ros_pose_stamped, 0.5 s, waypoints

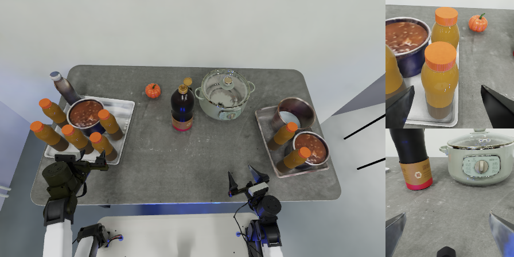R 229 -242 129, 92 33 -19, 32 -94 -10, 89. L 283 311 210, 85 -9 -51, -7 -100 7, 71. Camera 6 0 949, 45 -6 -89, -3 -100 5
right_pose: {position: {x: 0.2294, y: -0.2423, z: 0.1285}, orientation: {x: -0.765, y: -0.092, z: -0.621, w: 0.143}}
right_gripper: {position: 0.0886}
left_pose: {position: {x: 0.2830, y: 0.3112, z: 0.2103}, orientation: {x: 0.869, y: -0.010, z: 0.492, w: 0.049}}
left_gripper: {position: 0.0709}

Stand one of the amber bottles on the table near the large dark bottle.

left_pose: {position: {x: 0.2985, y: 0.3237, z: 0.2413}, orientation: {x: 0.898, y: -0.057, z: 0.434, w: 0.033}}
left_gripper: {position: 0.0691}
